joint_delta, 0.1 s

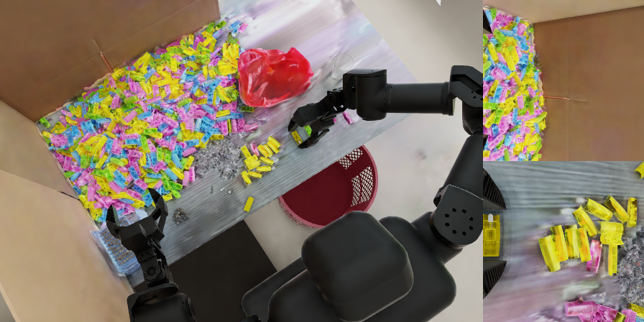R joints -86 -65 110 -107 -40 23 40, 414 -206 13, 4 49 -87, 100 -9 -1, 54. L joints 2 20 28 -151 46 75 6, 471 297 252, 94 -14 -30, -14 -99 2, 94. Camera 147 167 1326, 22 -14 -97, -54 -84 -1

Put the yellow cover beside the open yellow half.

R492495498489499509502501
